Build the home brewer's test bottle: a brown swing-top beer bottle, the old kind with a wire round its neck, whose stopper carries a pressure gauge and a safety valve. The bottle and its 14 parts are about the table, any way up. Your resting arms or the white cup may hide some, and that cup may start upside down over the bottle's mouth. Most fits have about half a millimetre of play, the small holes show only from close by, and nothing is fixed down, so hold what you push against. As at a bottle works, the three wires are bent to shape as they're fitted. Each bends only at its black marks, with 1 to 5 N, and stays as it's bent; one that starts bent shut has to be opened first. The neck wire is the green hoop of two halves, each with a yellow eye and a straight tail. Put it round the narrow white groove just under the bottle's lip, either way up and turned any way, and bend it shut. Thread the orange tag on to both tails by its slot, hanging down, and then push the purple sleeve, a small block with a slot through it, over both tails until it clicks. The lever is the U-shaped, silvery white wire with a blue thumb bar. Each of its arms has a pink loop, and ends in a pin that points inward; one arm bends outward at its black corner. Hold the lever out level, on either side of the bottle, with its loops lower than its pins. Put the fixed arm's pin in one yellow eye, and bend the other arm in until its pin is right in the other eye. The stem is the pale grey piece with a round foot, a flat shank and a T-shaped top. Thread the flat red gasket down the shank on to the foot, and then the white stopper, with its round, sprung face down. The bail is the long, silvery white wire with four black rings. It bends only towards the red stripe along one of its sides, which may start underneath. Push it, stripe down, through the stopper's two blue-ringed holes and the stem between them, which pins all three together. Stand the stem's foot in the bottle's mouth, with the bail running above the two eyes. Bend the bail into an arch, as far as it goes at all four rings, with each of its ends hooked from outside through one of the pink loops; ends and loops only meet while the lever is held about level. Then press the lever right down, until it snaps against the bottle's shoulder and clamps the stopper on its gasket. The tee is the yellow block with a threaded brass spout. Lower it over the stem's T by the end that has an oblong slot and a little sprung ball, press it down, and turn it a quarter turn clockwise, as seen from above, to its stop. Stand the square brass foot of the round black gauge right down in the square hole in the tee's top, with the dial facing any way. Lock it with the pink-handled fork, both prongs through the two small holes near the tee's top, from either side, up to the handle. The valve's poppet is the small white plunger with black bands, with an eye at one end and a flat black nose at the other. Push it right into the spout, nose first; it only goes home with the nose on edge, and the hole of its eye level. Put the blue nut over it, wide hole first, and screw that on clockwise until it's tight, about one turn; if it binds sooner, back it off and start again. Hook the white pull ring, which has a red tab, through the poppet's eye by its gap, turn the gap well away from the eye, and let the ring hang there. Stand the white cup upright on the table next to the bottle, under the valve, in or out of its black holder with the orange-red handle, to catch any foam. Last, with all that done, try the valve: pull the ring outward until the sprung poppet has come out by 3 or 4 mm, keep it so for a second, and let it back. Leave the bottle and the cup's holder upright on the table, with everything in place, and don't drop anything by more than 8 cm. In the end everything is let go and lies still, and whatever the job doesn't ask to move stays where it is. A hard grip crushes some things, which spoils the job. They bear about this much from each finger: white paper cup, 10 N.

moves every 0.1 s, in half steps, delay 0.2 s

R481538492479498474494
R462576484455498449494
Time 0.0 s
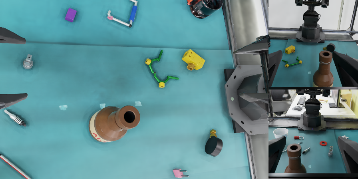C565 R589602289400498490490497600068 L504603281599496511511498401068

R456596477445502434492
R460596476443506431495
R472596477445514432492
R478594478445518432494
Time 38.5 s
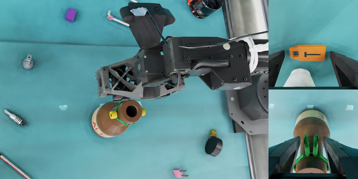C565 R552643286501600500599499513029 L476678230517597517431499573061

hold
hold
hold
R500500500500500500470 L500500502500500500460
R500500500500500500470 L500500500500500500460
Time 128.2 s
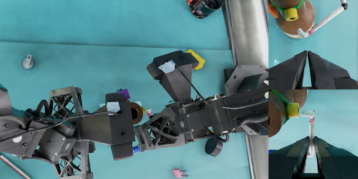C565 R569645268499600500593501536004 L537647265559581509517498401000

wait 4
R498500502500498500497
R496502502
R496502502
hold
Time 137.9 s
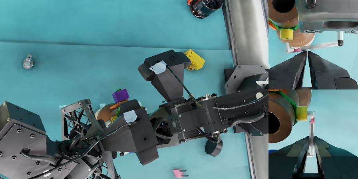C565 R567646268501600501592499539004 L545648264555580524540499408000

L496502498
hold
hold
hold
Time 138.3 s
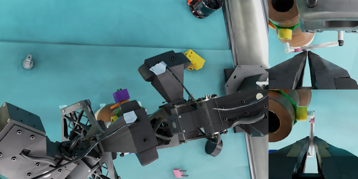C565 R567646268501600501592499539004 L545648263555580524540499408000

hold
R498500502500504500497 L498502500
R498500500502506498497 L498502502
R498500500502506498497 L498502504500502500500
L497502506500504500500
L498500504
L497500506
L497496508
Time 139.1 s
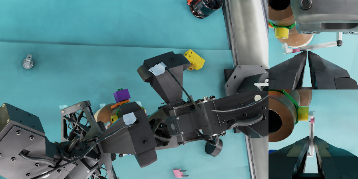C565 R566646267501600502593498538004 L545648263556580523539499408000

L497496506
L500494504
L500496504
hold
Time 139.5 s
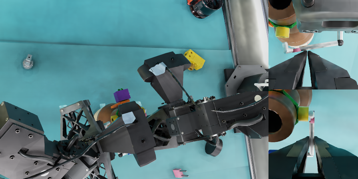C565 R566646267501600502593498537004 L545648263556580523538499408000

hold
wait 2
L502500500500502500500
L504500500
L504498502
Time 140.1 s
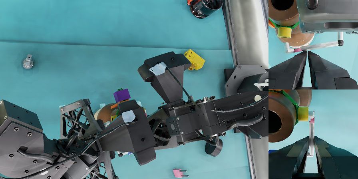C565 R566646268501600502593498537004 L545648264556580522538499408000

L504498504500500502500
L504498504
L506496505498500502500
L510494503
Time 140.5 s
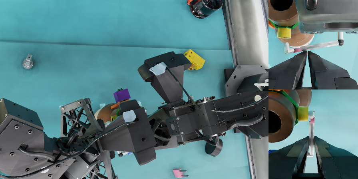C565 R566646268501600502593498537004 L545648264555580522537499407000

L510494501
L514492502
L514494503
L516494504
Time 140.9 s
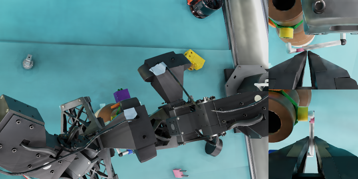C565 R566646268501600502593498537004 L545648264554581521537499407000

L514494503
L515496506
L515496506
L515498506
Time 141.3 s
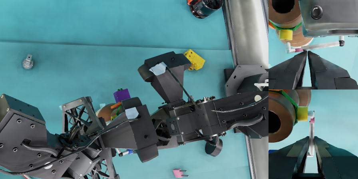C565 R566646268501600502593498537004 L545648264555581520537499407000

L515500506
L515500506
L513500505
L513500505
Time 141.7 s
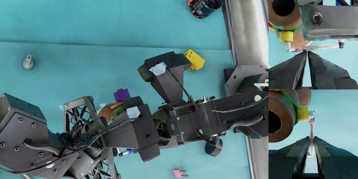C565 R566646268501600502593498537004 L546647264555581520537499407000

L513500505
L513500505
L512498505
L509500507
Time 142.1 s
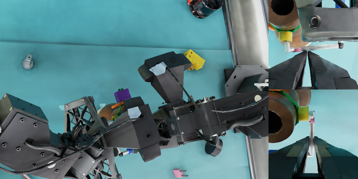C565 R567646268502600502593498537004 L546648264555581520537498407000

L510500505
L510498505
L510496505
L507498507
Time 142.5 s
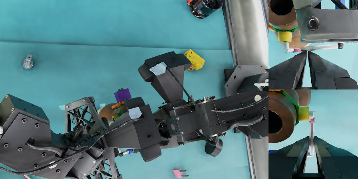C565 R567646268502600502593497537004 L546648264555581520537499407000

L507496507
L507498507
L507496507
L507496507
L507496507
L504496504
L498498502
L494498499
L488500497
L483500492
L481500492
L483500492
L487500489
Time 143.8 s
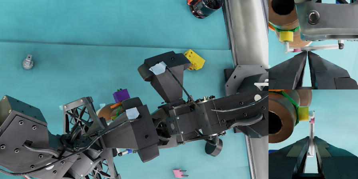C565 R566646268501600502593499537004 L545648264555581521538499407000

L491500489
L491502491
L489502489
L491500489
L493500489
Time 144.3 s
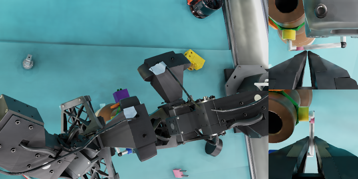C565 R566646268501600502593499537004 L545648265555581522538499407000

L495502491
L496500496
hold
hold
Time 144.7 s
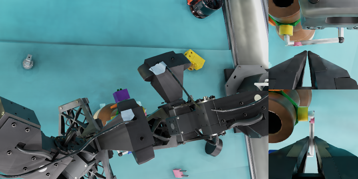C565 R566646268501600502593498537004 L544648264555581521537499407000

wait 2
L478482496
L457460491
L450470482496502498514
L452492479492502499505
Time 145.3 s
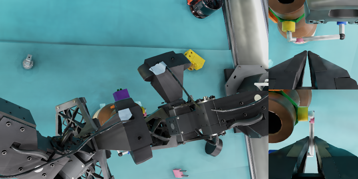C565 R566646268501600502593498537004 L541646263555581521538499407000

L470520446472504495500
L487536414457506491500
L510538374433504485506
L524536350418500479507
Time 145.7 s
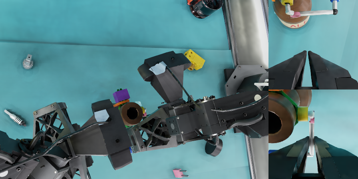C565 R566646268501600502593498537004 L534645257557581512536488408001

L539524359410488474507
L548514376408478472505
L549498405412472472500
L544490424414470473500
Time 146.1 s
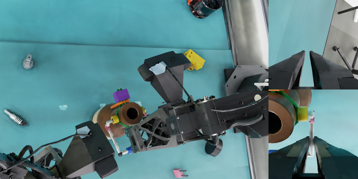C565 R566646268501600502593498537004 L539648233570567476533440428006

L545486473425460470500
L547486515437448465500
L541492569454434463506
L529500604466424464506
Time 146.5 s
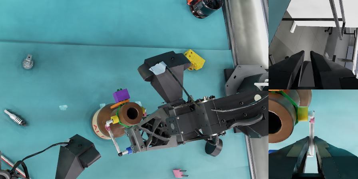C565 R566646268501600502593498537004 L547644222587536466528407475007

L504510633481416468506
L482516649495412471500
L454518650509414477500
L434518648516414482500
